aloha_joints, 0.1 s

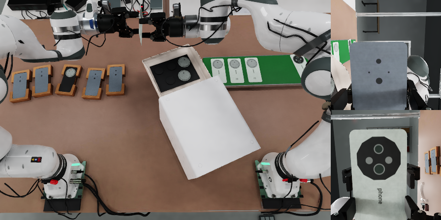R joints 10 31 35 -95 101 132 -42, 525 110 402, -1 100 0, -1 0 -100, 73. L joints -1 14 -17 -115 -97 106 41, 556 116 401, 1 -100 0, -1 0 100, 88. Camera -76 3 1047, 35 2 -94, -1 -100 -2
[-0.023, 0.249, -0.291, -2.013, -1.702, 1.853, 0.721, 0.99, 0.181, 0.542, 0.604, -1.652, 1.755, 2.304, -0.728, 0.82]

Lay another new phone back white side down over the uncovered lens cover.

[-0.023, 0.249, -0.292, -2.013, -1.702, 1.854, 0.713, 0.98, 0.183, 0.545, 0.604, -1.648, 1.752, 2.307, -0.727, 0.71]
